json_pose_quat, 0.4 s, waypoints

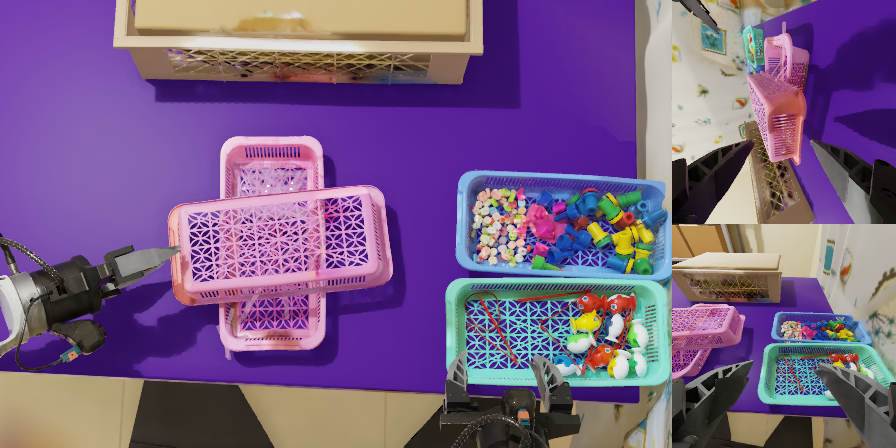R 255 -209 142, 80 11 -59, 13 -99 -1, 79. L 332 212 78, 50 -78 -38, -9 39 -92, 71. Camera 133 -36 1343, 21 3 -98, 15 -99 0
{"right": {"position": [0.255, -0.209, 0.142], "rotation": [0.032, -0.891, -0.056, -0.450], "gripper": 0.079}, "left": {"position": [0.332, 0.212, 0.078], "rotation": [0.194, -0.181, 0.811, -0.521], "gripper": 0.071}}

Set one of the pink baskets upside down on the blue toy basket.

{"left": {"position": [0.342, 0.194, 0.068], "rotation": [0.193, -0.181, 0.812, -0.521], "gripper": 0.069}}
